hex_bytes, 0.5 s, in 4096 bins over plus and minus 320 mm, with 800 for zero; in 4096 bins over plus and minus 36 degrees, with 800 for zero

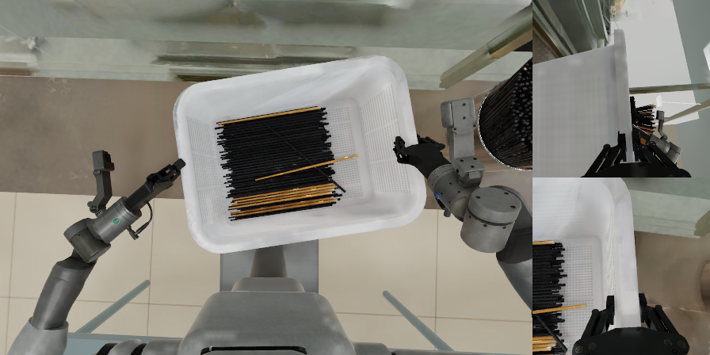R 290 657 101, -9 81 58, 99 0 16, 29. L -191 645 51, 76 0 64, 0 -100 1, 8. Camera 837, -2 100 3, 100 2 0

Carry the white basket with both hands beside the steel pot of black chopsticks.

7DE88D7E67BB80186AFFF7F88008AB80A7717FAFFF
